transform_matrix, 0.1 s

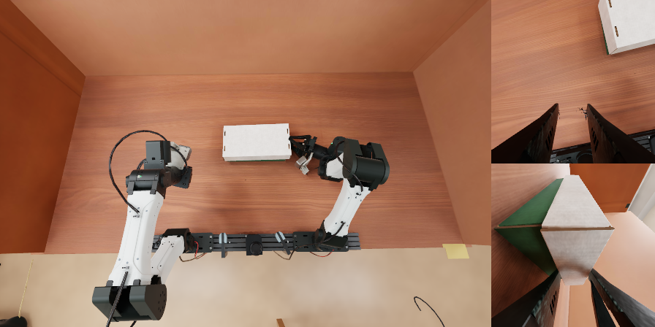R 387 -161 56, 43 90 -6, 9 2 100, 39. L 234 239 149, 33 -8 -94, -25 -97 -1, 40. Camera 39 25 878, 30 0 -95, -1 -100 0
right matrix: -0.897 0.093 0.433 0.387 0.436 0.020 0.900 -0.161 0.075 0.995 -0.059 0.056; gripper: 0.039
left matrix: 0.910 -0.246 0.334 0.234 -0.233 -0.969 -0.079 0.239 0.343 -0.005 -0.939 0.149; gripper: 0.040

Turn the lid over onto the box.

right matrix: -0.901 0.083 0.426 0.389 0.430 0.025 0.903 -0.160 0.064 0.996 -0.058 0.057; gripper: 0.000
left matrix: 0.910 -0.245 0.335 0.234 -0.232 -0.969 -0.078 0.239 0.344 -0.007 -0.939 0.149
